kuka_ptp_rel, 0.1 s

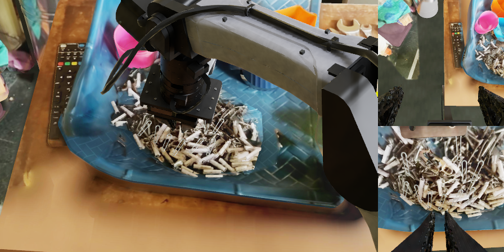R joints 47 124 107 -69 0 58, 299 40 78, 5 5 -100, -19 -98 -6, 15. L joints 12 77 98 -85 5 11, 272 324 296, 45 1 -90, 0 -100 -1, 94. Camera -119 -3 717, 54 4 -84, 6 -100 0

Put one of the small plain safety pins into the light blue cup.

R: PTP_REL {A1 0.00, A2 0.01, A3 -0.58, A4 0.61, A5 0.03, A6 0.53}
R: GRIP(15.0)
